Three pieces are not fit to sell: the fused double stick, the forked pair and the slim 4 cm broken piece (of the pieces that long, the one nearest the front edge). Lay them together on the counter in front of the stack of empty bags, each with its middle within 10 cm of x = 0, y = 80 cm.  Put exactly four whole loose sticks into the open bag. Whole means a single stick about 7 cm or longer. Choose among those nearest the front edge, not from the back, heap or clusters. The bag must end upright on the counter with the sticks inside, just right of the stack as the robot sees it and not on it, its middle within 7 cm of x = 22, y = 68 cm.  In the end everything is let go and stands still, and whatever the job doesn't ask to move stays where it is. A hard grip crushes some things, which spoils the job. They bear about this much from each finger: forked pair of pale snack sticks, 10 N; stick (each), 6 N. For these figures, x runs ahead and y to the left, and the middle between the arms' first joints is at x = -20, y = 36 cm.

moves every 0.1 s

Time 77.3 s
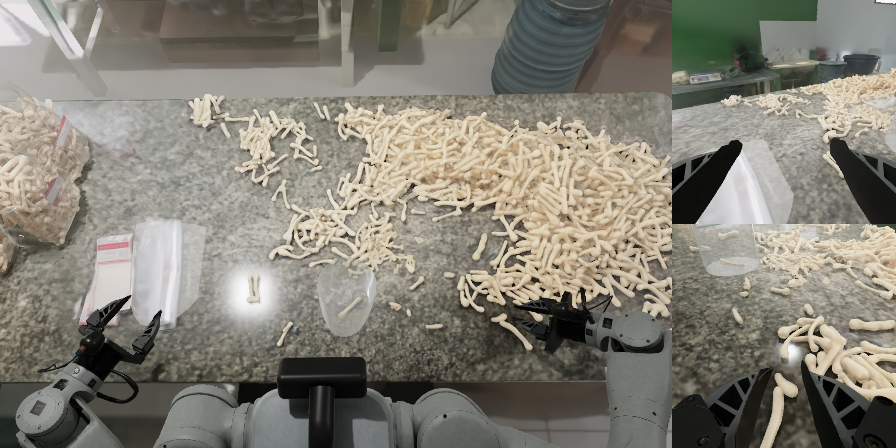C564 R599780324431562537547500588032e608715234 L392744319538526589592502460083e421757212

R514505501501504501500
R513505500501504501500
R513504500500503501500
R514504501500503500500e502495505
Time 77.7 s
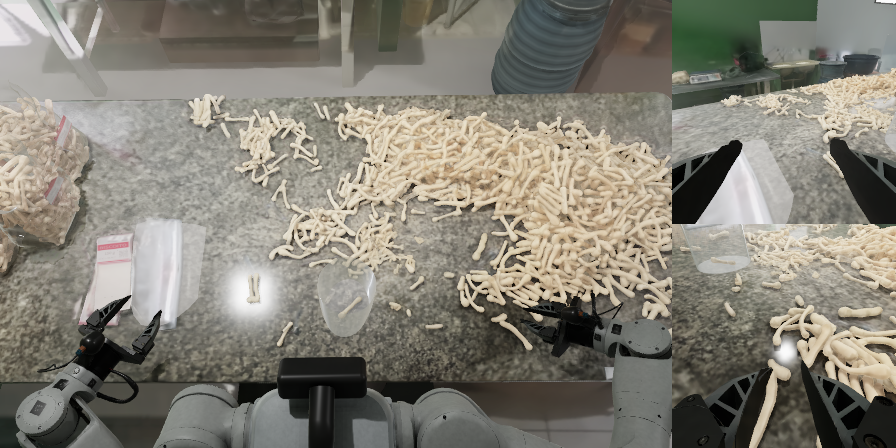C564 R605782323432561541552500586032e608716235 L392744319538526589592502460083e421757212

R512504501501503500500
R512506499500503500500
R513506499500504501500
R513505501501504501500
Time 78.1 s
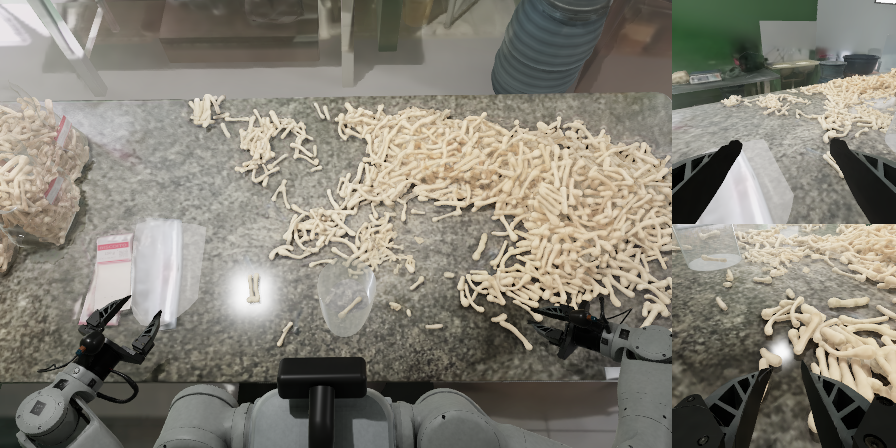C564 R609784323433560544555500583032e609715236 L392744319538526589592502460083e421757212

R513505500501503500500
R512504501500502500500
R510503501500502500500
R509503501501502500500
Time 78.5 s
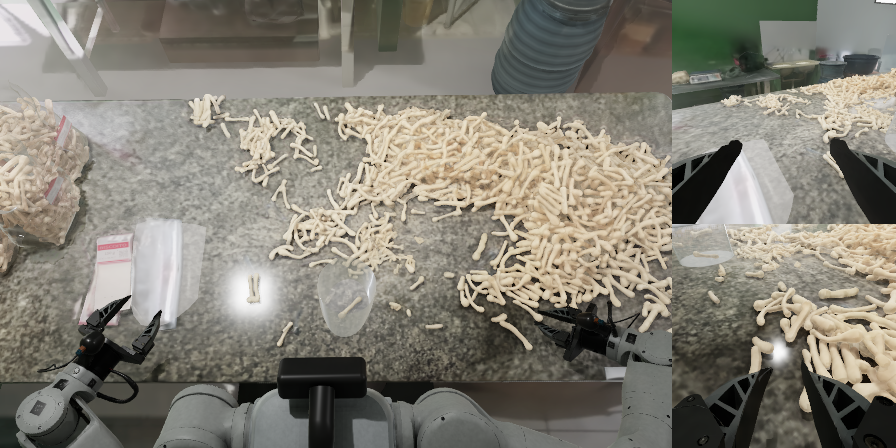C564 R615786323435559547558500581032e609715238 L392744319538526589592502460083e421757212

R508503501501502500500
R507503501500502500500
R507501501500502501500
R504500501e502494505
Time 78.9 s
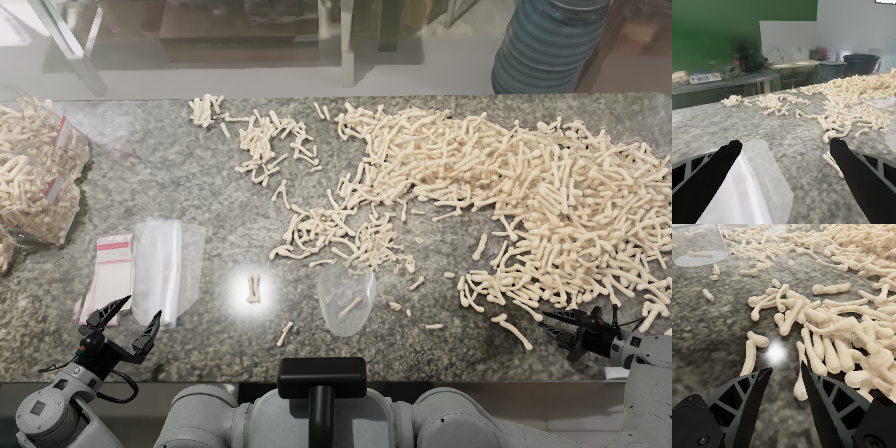C564 R617787323435558549561500579032e610715240 L392744319538526589592502460083e421757212

R504501501e502494504
R505503500500501499500
R505502500
R504501501501501500500
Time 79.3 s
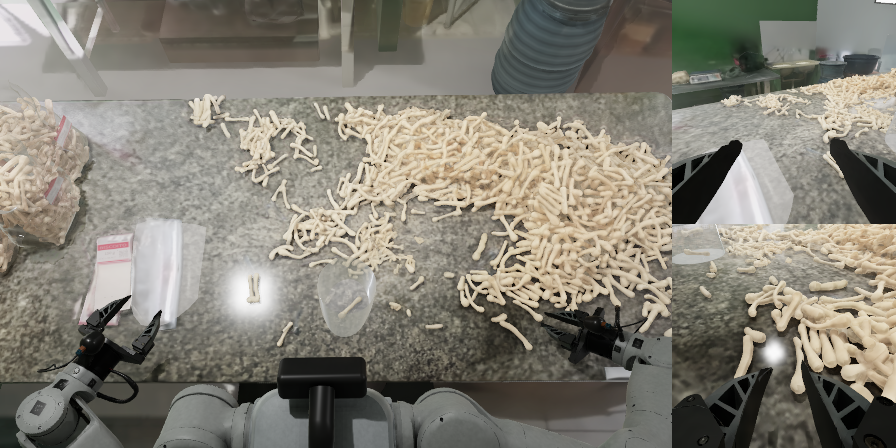C564 R619788322436558550562500579032e610714241 L392744319538526589592502460083e421757212

R504501501
R503501501500501500500
R503500501
R503500502
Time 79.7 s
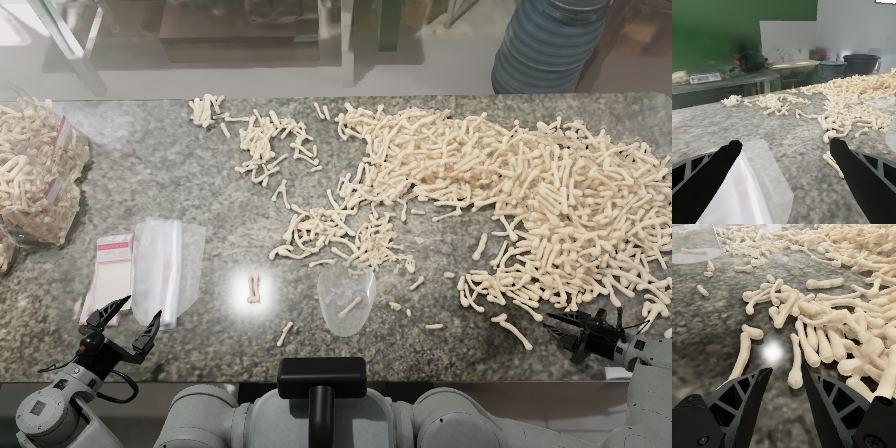C564 R620788322437558551563500578032e610714242 L392744319538526589592502460083e421757212

R503500502500501500500
R502500501
R503500501e502495505
R503500501501501500500e502495506
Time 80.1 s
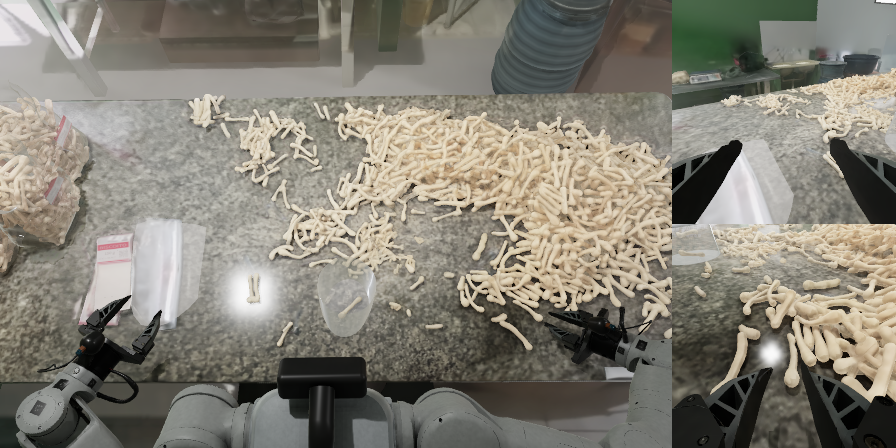C564 R621788323437558552563500577032e611713243 L392744319538526589592502460083e421757212

R503503499
R503502500
R502501501500501500500
R502500501
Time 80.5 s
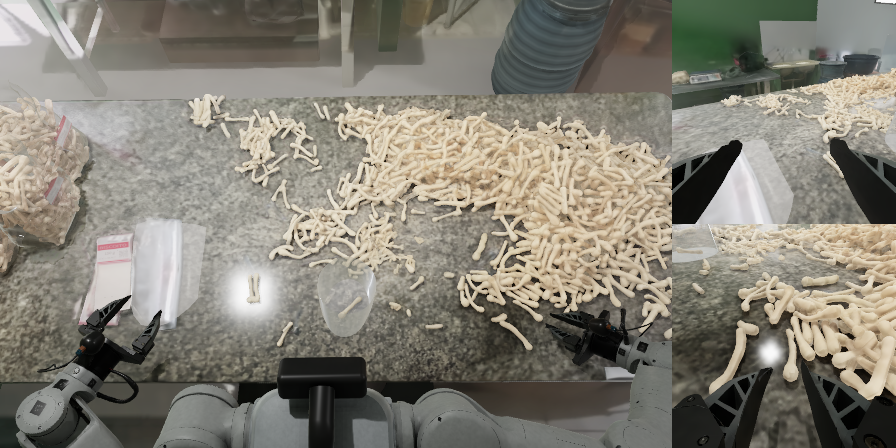C564 R622789322438558552564500577032e611712244 L392744319538526589592502460083e421757212

R502500501
R502500501
R501500502
hold
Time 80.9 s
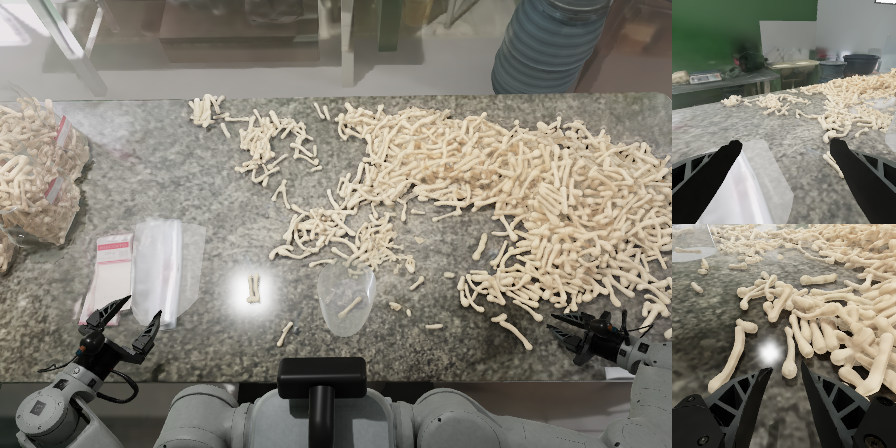C564 R623790322438558553565500576032e611712244 L392744319538526589592502460083e421757212

R500499502
R500498502
R500498502
hold
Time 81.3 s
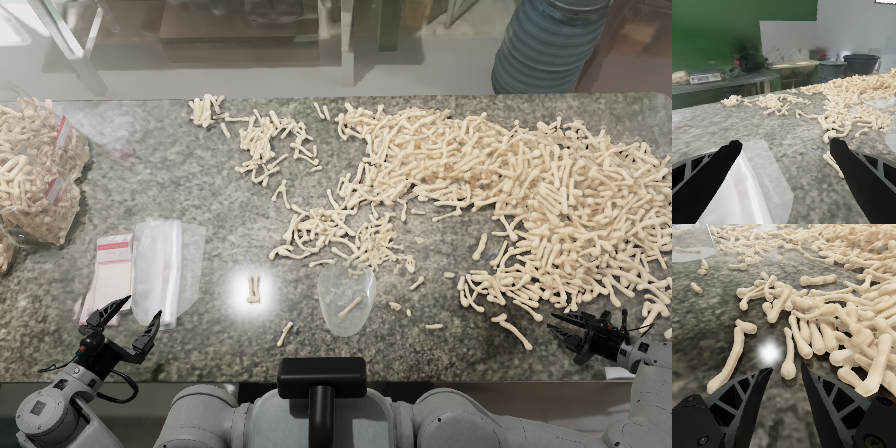C564 R623789322438558553564500576032e611712245 L392744319538526589592502460083e421757212

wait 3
R497503503500500501492
R495506505500500501492
R496508504500500500495
R496507504
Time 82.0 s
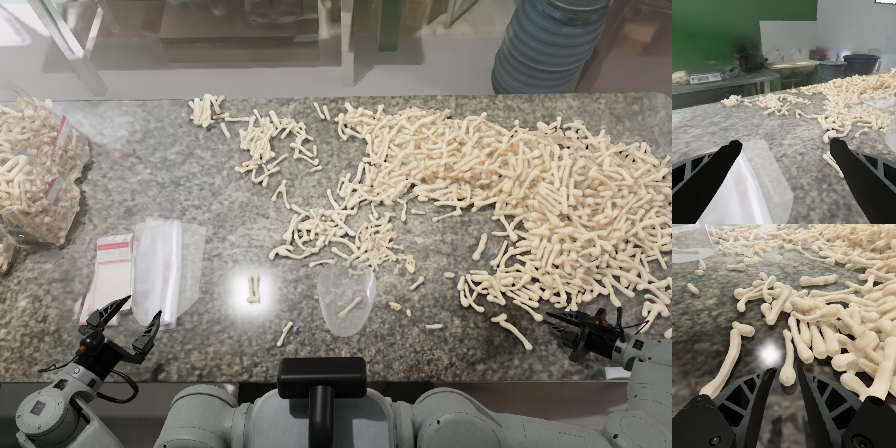C564 R622791324437557553564500576025e611712247 L392744319538526589592502460083e421757212

R497506503
R497506502
R498506502
R499506501
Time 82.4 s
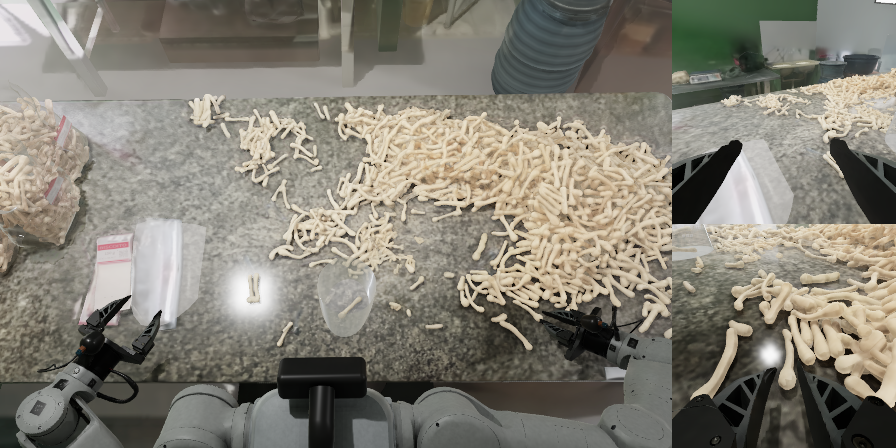C564 R620793325437557553564500577025e612711250 L392744319538526589592502460083e421757212

R499506501
R499506501
R499505501
R500504500
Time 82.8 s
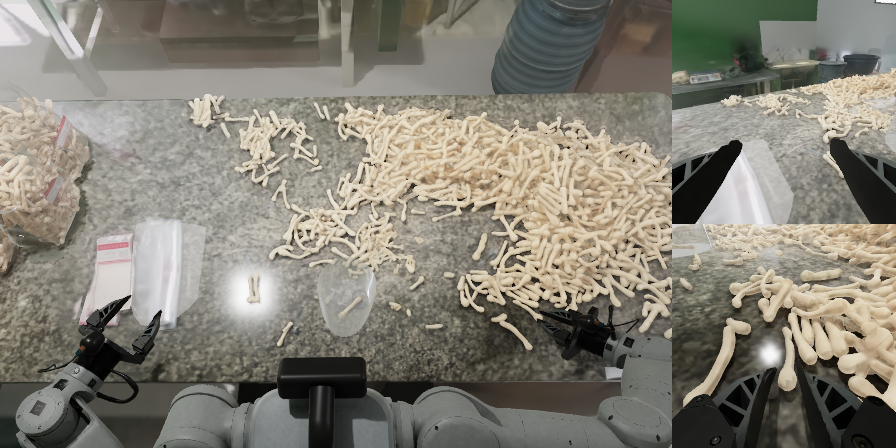C564 R619795326437557553564500577025e612710253 L392744319538526589592502460083e421757212

R500503500e501494511
R501503500e501492513
R501507496
R501507496
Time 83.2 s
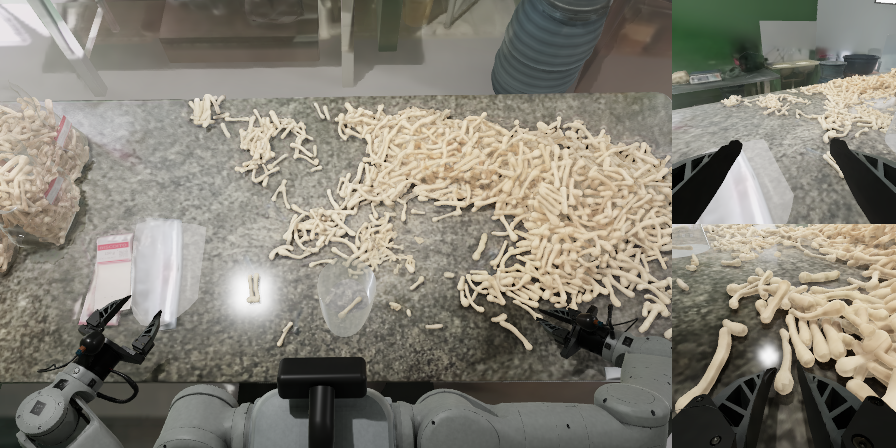C564 R619796327437556553564500576025e612707258 L392744319538526589592502460083e421757212

R501507496
R501505497
R501506496
R501504498
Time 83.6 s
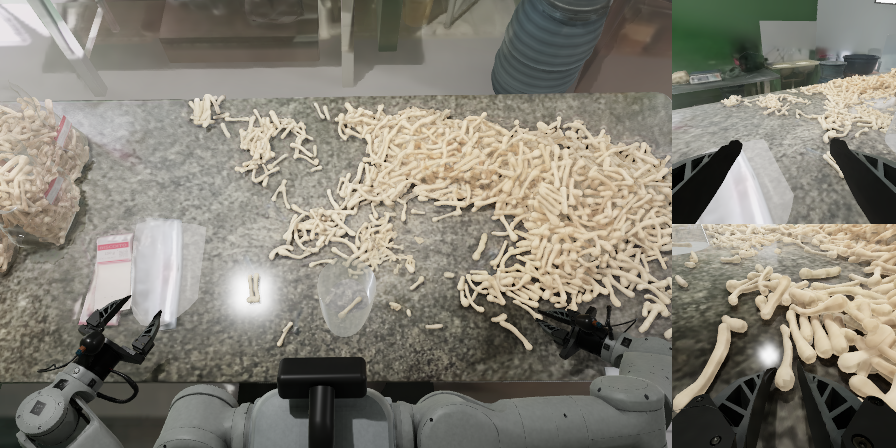C564 R619797327437557553564500576025e612706261 L392744319538526589592502460083e421757212

R501505497
R501504498
R500505497
R501504498
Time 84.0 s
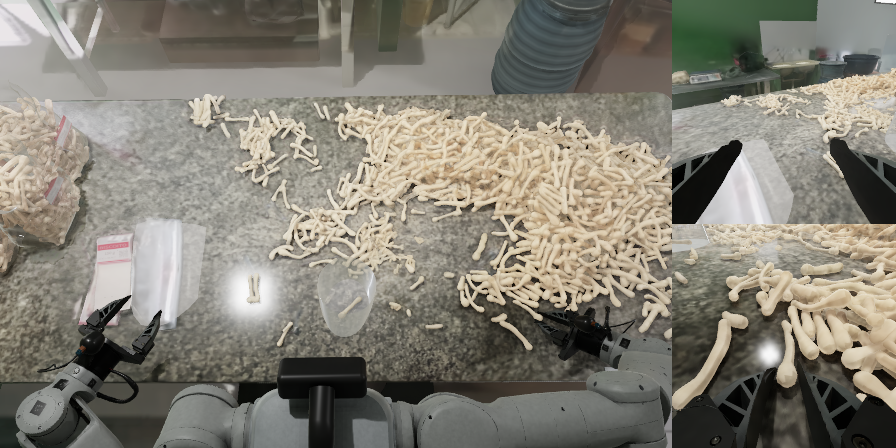C564 R619798327437557553564500576025e611706263 L392744319538526589592502460083e421757212

R501503499
R501503498499500500490
R501501499500500500490
R501501498500500500495
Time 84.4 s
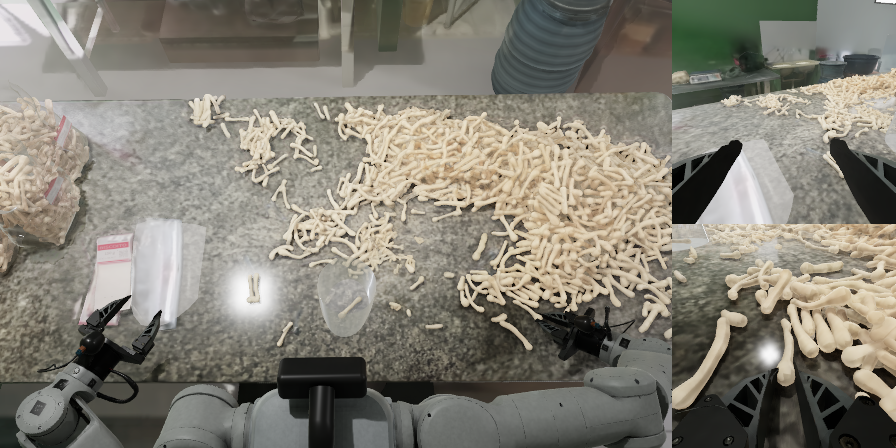C564 R619799327437557553565500576017e611707265 L392744319538526589592502460083e421757212

hold
hold
hold
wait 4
R500488500499503500500
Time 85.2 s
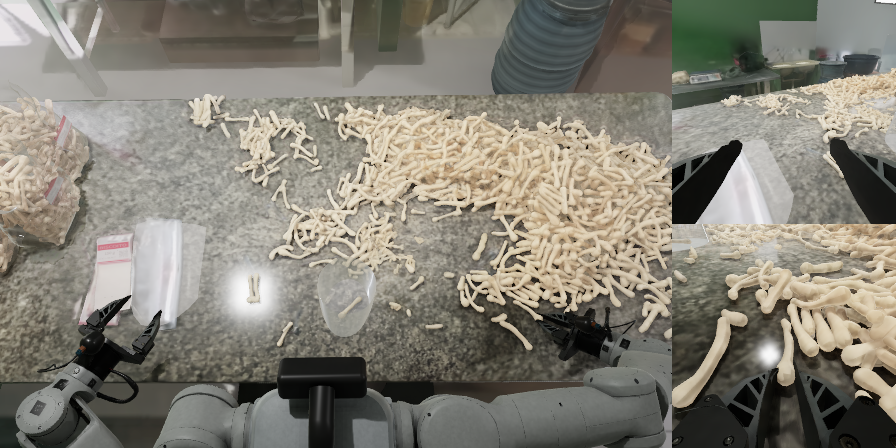C564 R620799325437558552564501577017e611708261 L392744319538526589592502460083e421757212

R500475500499505500500
R488461511504511500500e488527403
R481449520506513498500e479523411
R468446516504504496500e480514436
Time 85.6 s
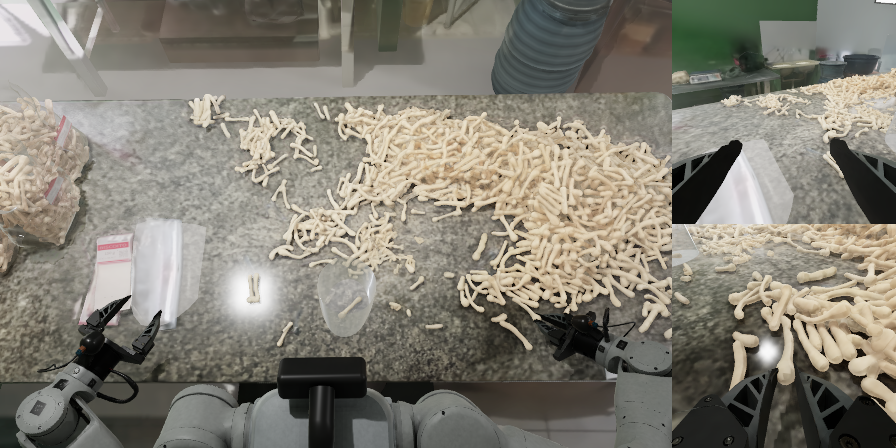C564 R614789325444561556573503569017e608714233 L392744319538526589592502460083e421757212

R455451512503492496500
R448461509500487497500
R449466505498487497500
R449467505499487496500e497510497
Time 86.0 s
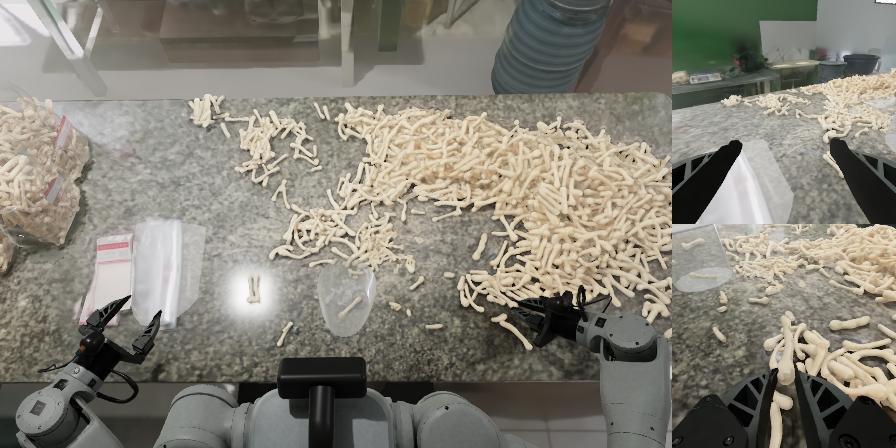C564 R594774327439565545561502579017e606713226 L392744319538526589592502460083e421757212

R449467505499487496500e498512501
R449463508500487497500
R449465506500486497500
R449466505500486496500
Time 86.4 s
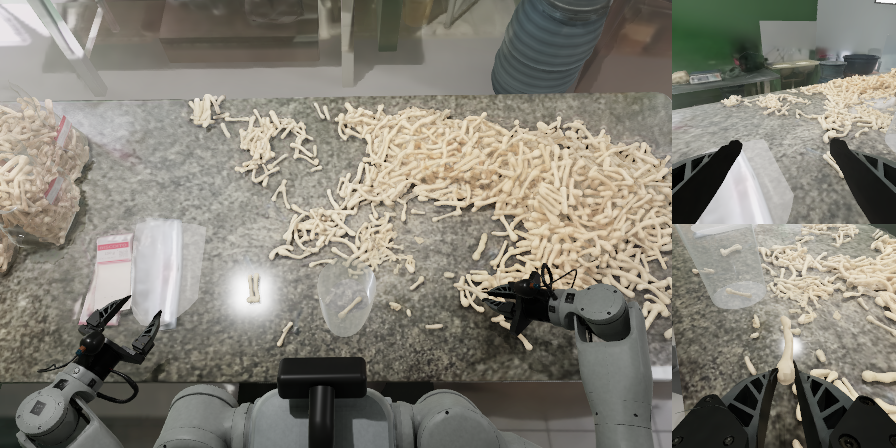C564 R574761329435569532545502589017e607715230 L392744319538526589592502460083e421757212

R449466505500487496500
R449466505500487496500e509498527
R450467504500487496500e509496533
R450467504500486496500
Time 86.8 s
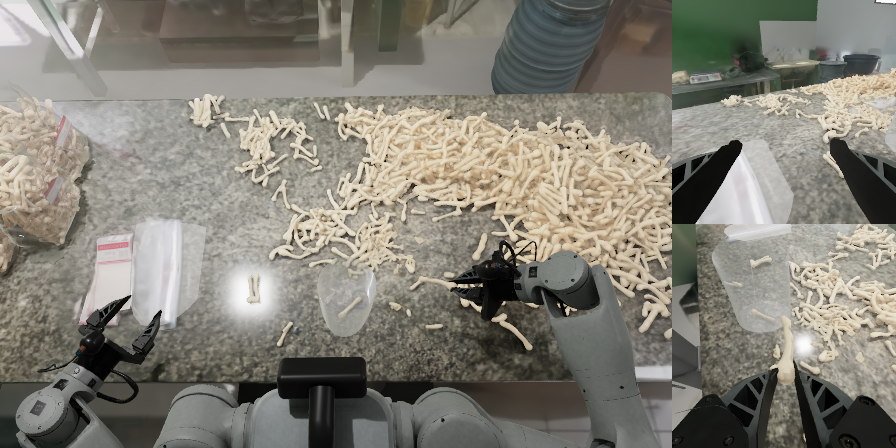C564 R553748330435573518529502596017e610712241 L392744319538526589592502460083e421757212

R450468503500486495500
R451467503501487495500
R451467504501487495500
R467478503501491497500
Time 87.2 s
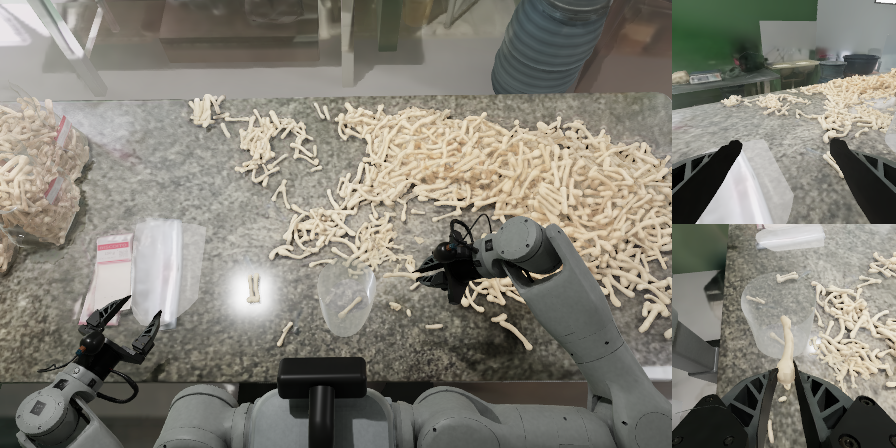C564 R534736331437578506511501599017e612703259 L392744319538526589592502460083e421757212

R482488502501495498500
R488492502501497499500
R487491502501497499500
R487491502500497499500
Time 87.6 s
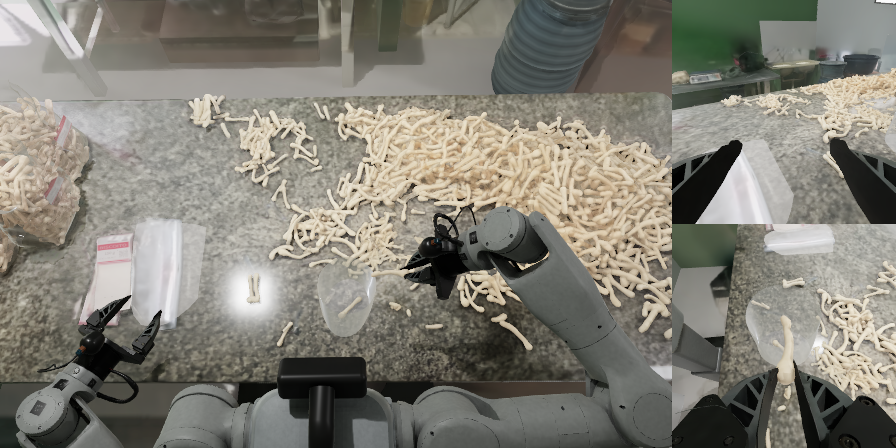C564 R528733331438579503506501600017e611698265 L392744319538526589592502460083e421757212

R487491502501496499500
R488491502501497499500e496483510
R487491502501497499500e496481510
R488494502501497498500
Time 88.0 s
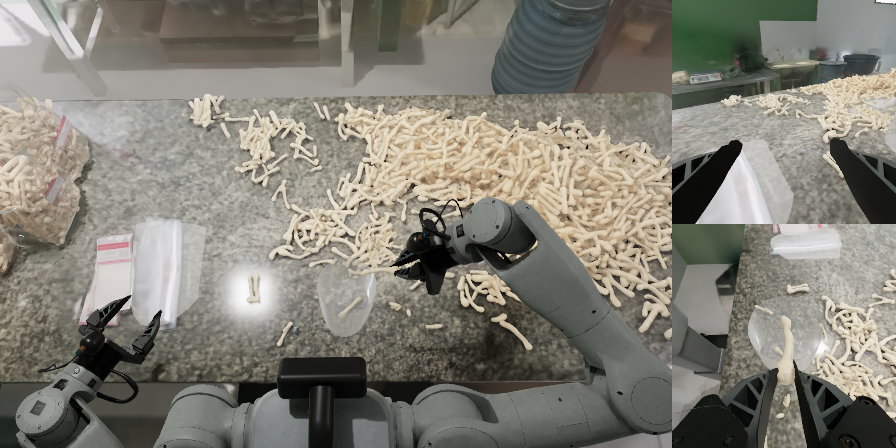C564 R522730332440580500501501600017e610692270 L392744319538526589592502460083e421757212

R487497502501496498500
R486498501501496498500
R486498501500497499500
R487498501500497499500
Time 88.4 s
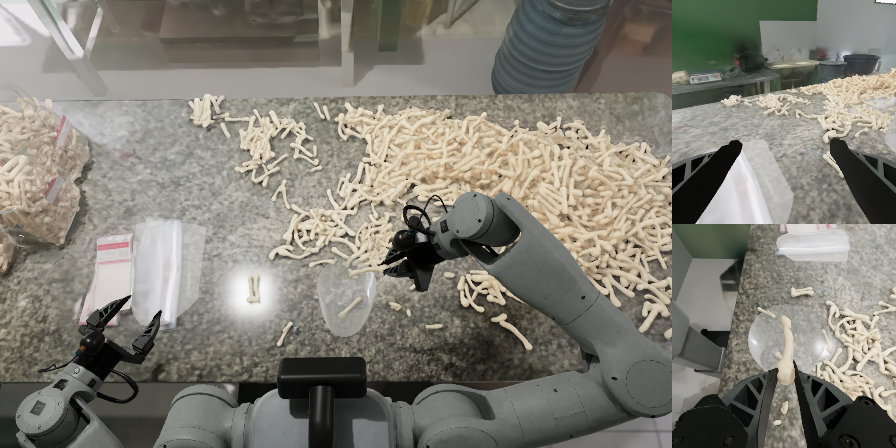C564 R517729332441581497496501600017e607688275 L392744319538526589592502460083e421757212

R489498501500497499500
R490498501501497499500
R491498501
R491498500500498500500
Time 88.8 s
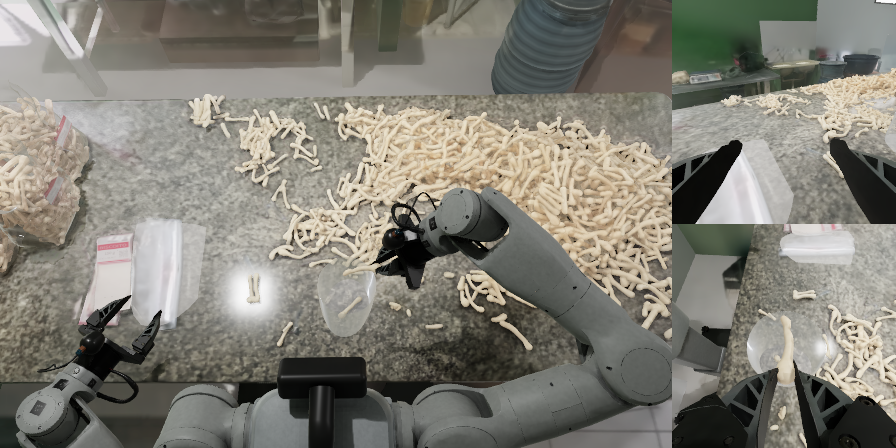C564 R513729332443582496493500600017e605685279 L392744319538526589592502460083e421757212

R492499500500497499500
R495499501
R495499500
R494499500
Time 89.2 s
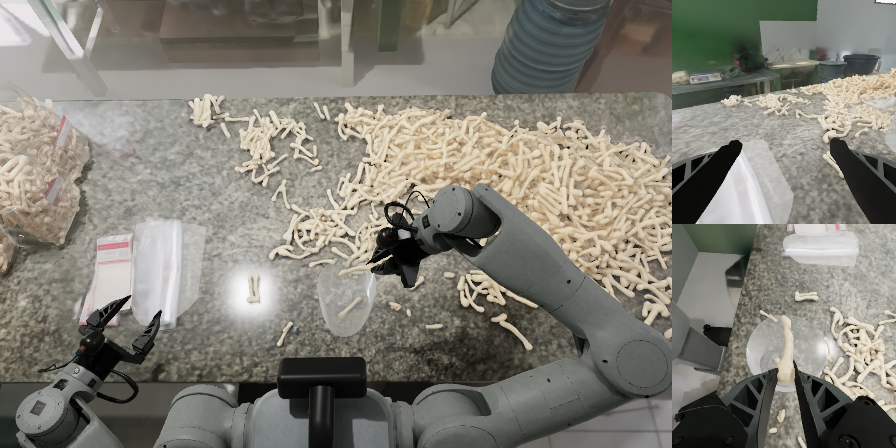C564 R511729333443582494491500600017e604683281 L392744319538526589592502460083e421757212

R494499500500498500500
R495499500e496492504
R495499500
R496499501501499499500
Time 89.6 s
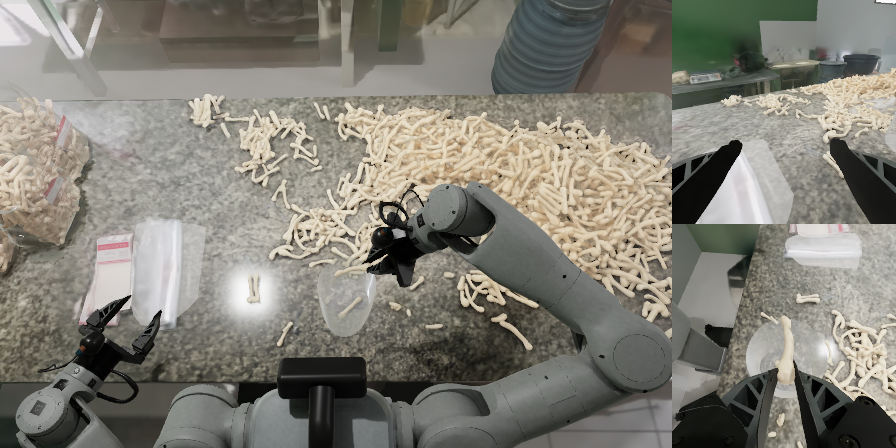C564 R509729333444582493489501599017e603682282 L392744319538526589592502460083e421757212

R496499500
R497499500
R497498500
R497498500500499500500
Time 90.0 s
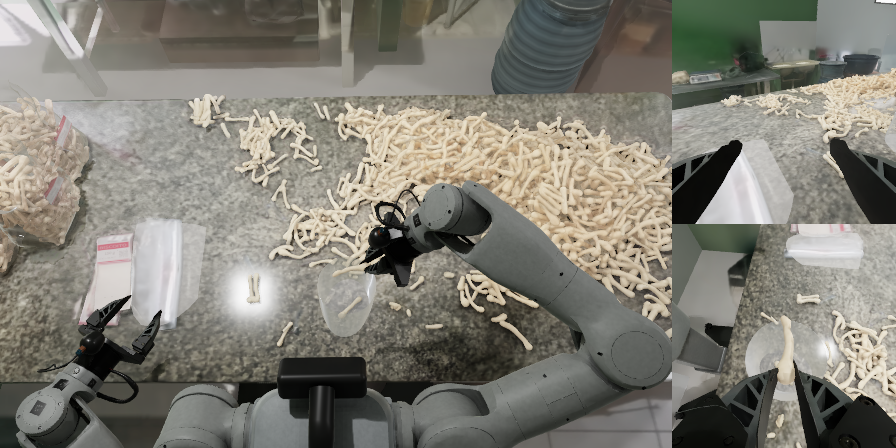C564 R508729333444583493488500599017e602681283 L392744319538526589592502460083e421757212

R497499500
R496499500500499500500
R496499500
R497499500501499500500
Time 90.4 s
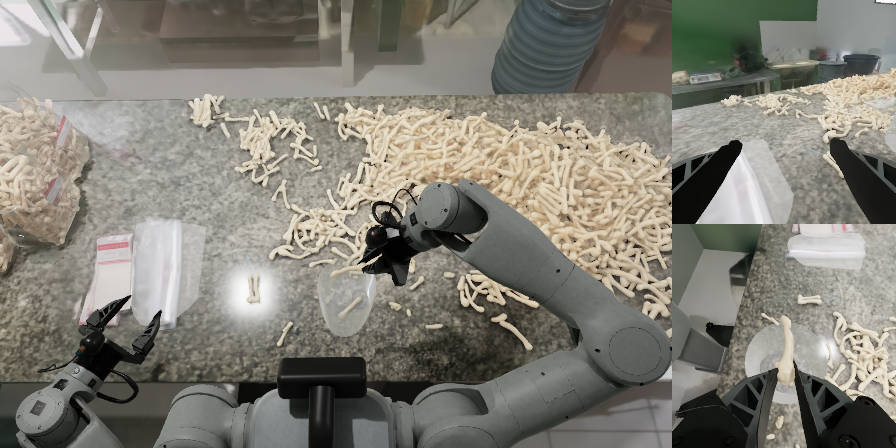C564 R507729333445583492487501599017e601680285 L392744319538526589592502460083e421757212

R497499500
R496499500500499499500
R496499500
R497499500500499500500
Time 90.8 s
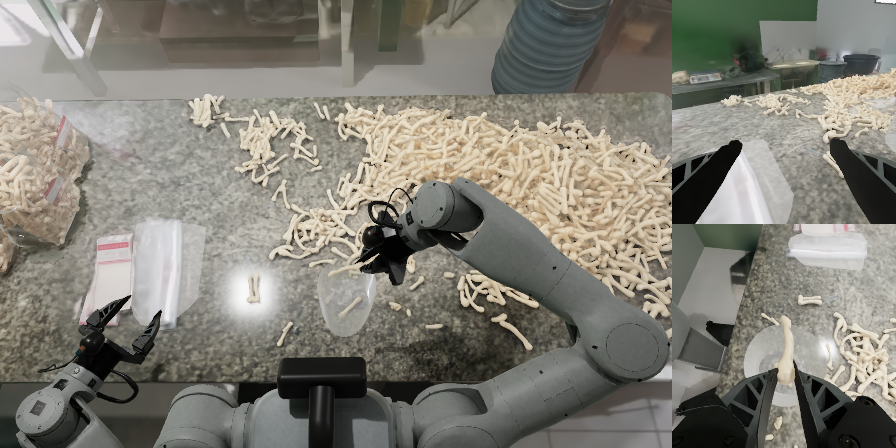C564 R505729333445583492486501599017e600679286 L392744319538526589592502460083e421757212

hold
hold
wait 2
R499505500501498498500
R498512500501496495500
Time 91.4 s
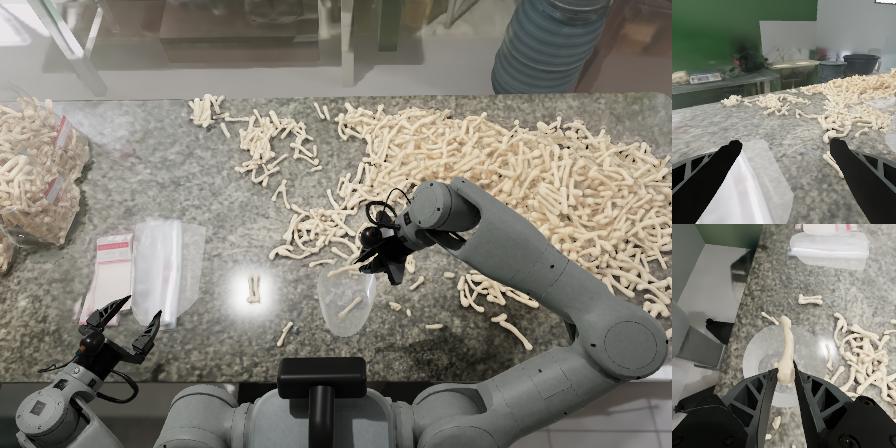C564 R505730333447585491483500599017e600678287 L392744319538526589592502460083e421757212

R498515499501496494500
R499515499501496495500
R499512499500497496500
R499512499500497496500
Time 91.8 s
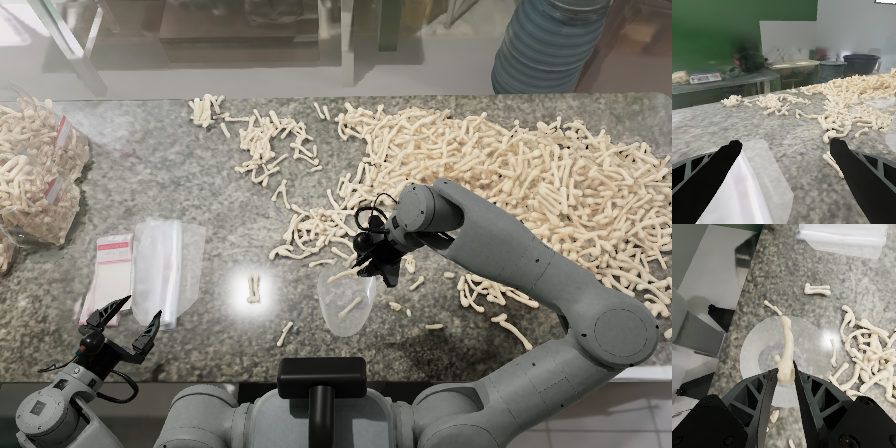C564 R504735333454588490478500598017e597676290 L392744319538526589592502460083e421757212

R500514500501497495500
R499516500501497494500
R499516499501496494500
R499516499501496494500
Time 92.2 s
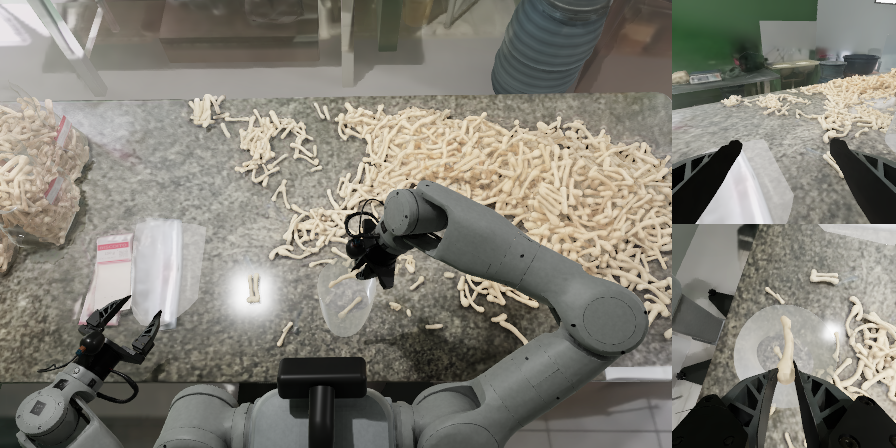C564 R504741333461592489473500596017e593675294 L392744319538526589592502460083e421757212

R499512499501497496500
R499512499501497496500
R499514499502496495500
R499516499502496495500
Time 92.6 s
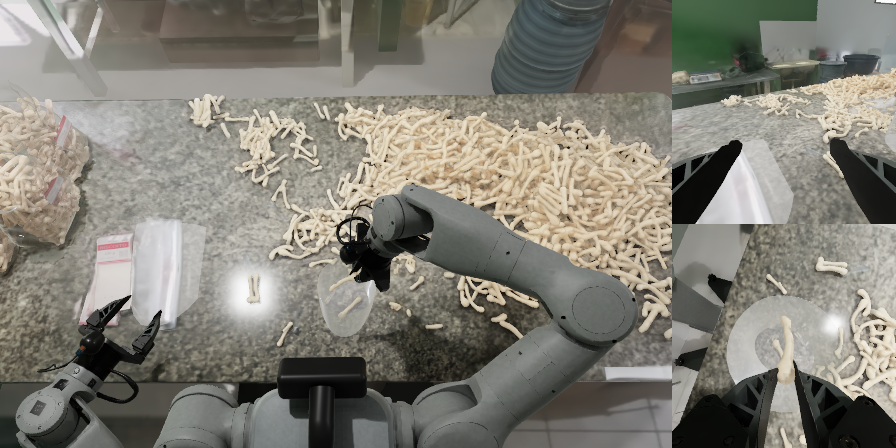C564 R503746333468594490469499595017e590674297 L392744319538526589592502460083e421757212

R499516499501496495500
R499516498501496494500
R499512499501497495500
R499512499501498496500
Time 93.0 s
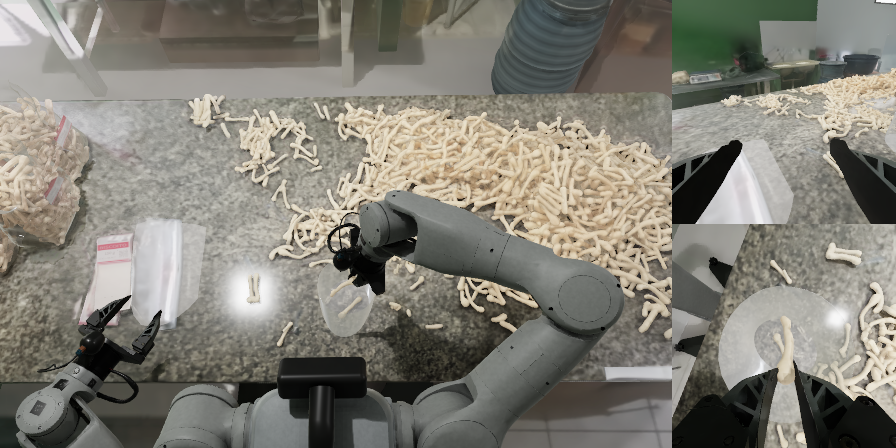C564 R503752333475596491464500593017e586672300 L392744319538526589592502460083e421757212

R499514500502498496500
R499516499502497495500
R499516498501496495500
R500515498501497495500
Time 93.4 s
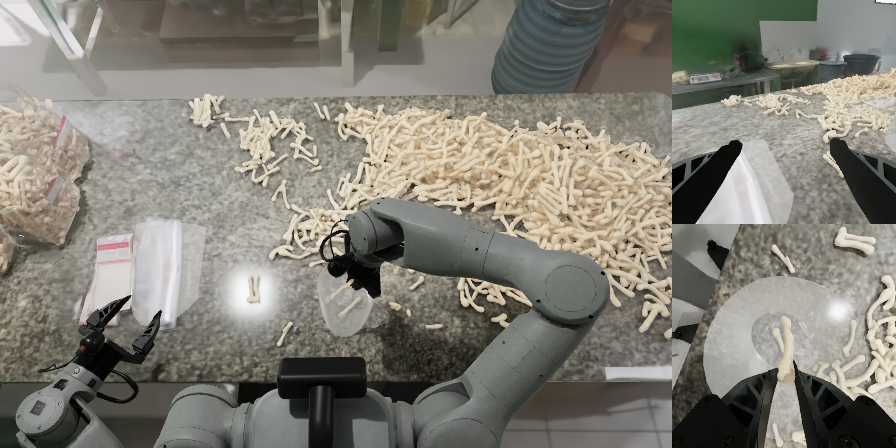C564 R502757333482598492460500592017e582672304 L392744319538526589592502460083e421757212

R500515499502497495500
R500511499501498497500
R499512498501498497500
R499514499502498496500
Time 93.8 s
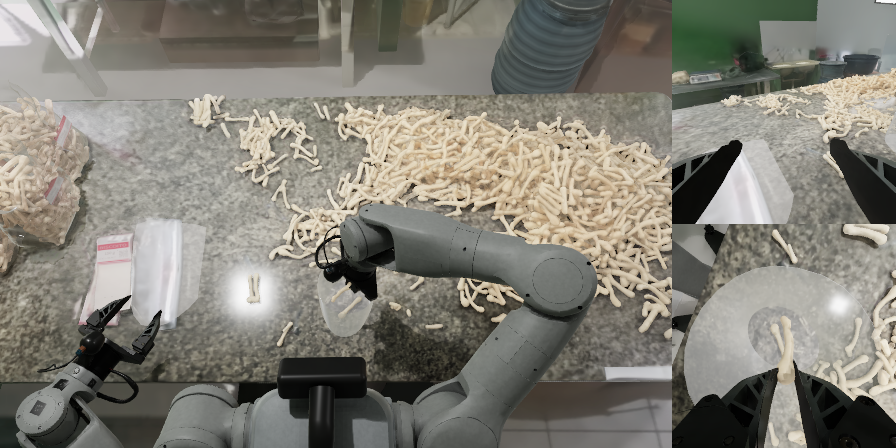C564 R501762333487599495457499590017e579672306 L392744319538526589592502460083e421757212

R499515497501498496500
R499514498501499497500
R500513498501499497500
R500511498501498497500
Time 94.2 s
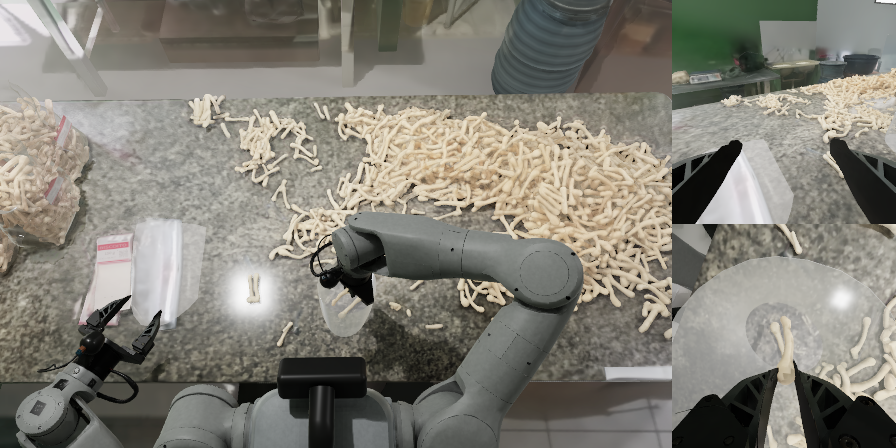C564 R501767333491600496455499589017e576673309 L392744319538526589592502460083e421757212

R500510498501499497500
R500510498501499498500
R500509498500499498500
R500508498500499498500
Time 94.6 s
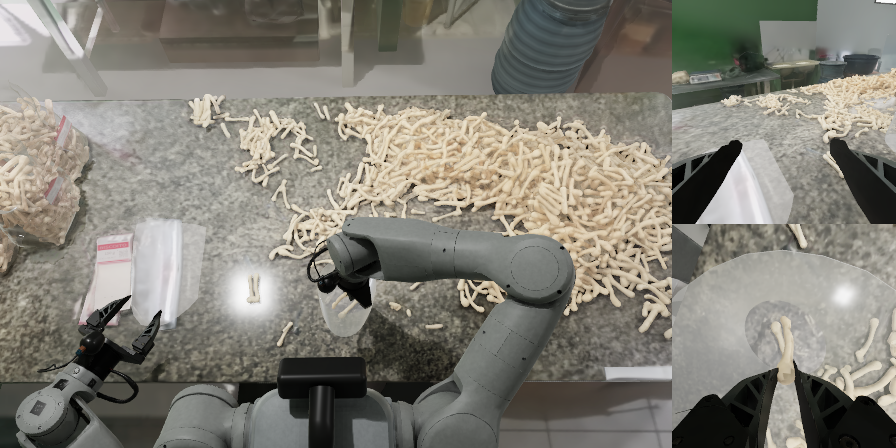C564 R500771332494600497454500589017e573673311 L392744319538526589592502460083e421757212

R500505500
R501504500501500499500
R501505500
R500506499500499498500
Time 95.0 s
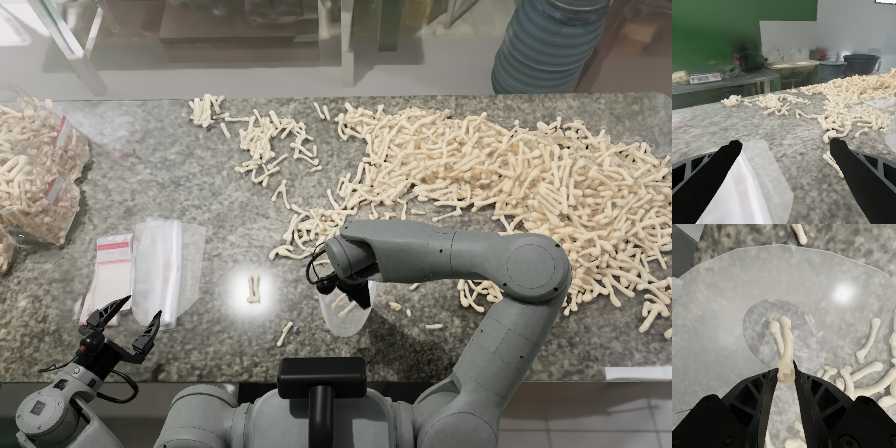C564 R500773332495600498453499588017e572674312 L392744319538526589592502460083e421757212

R500506499
R501505500
R501504500501500499500
R501504500e493494501
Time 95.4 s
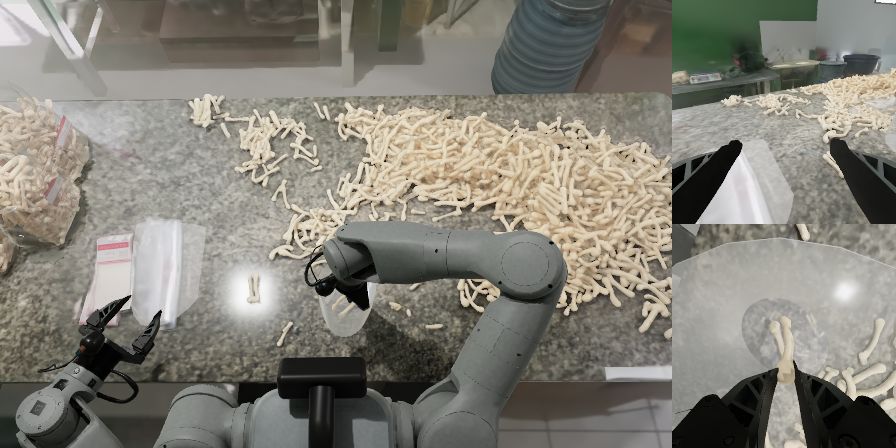C564 R500774332497600498453500588017e571674313 L392744319538526589592502460083e421757212

R500504499e493494501
R501502501501499498500
R501502500
R501502501
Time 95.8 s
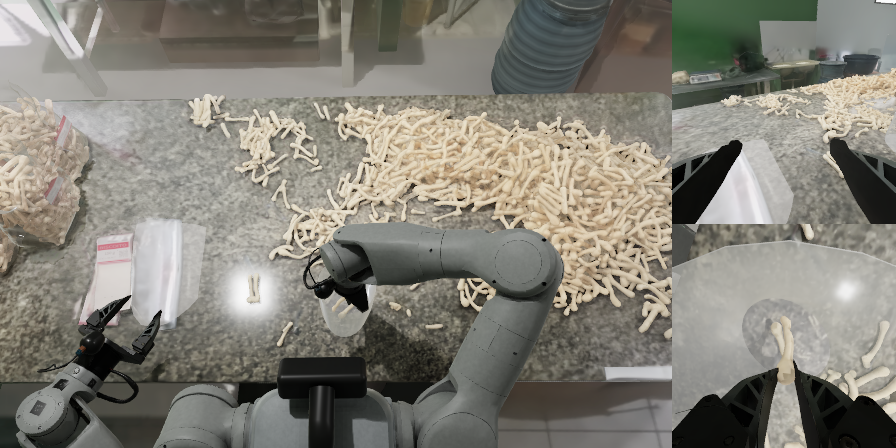C564 R500776332498600499452500588017e569673313 L392744319538526589592502460083e421757212

R501503501
R501503501501500499500
R501503500
R500504500
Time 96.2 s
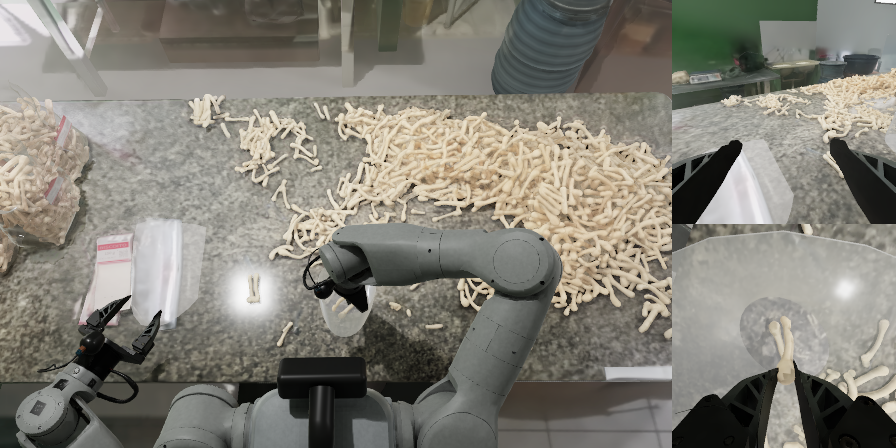C564 R500776332498600500452500588017e568673313 L392744319538526589592502460083e421757212

R501504499500500499500e493496501
R501504500e493494501
R501501502
R501500501501500499516
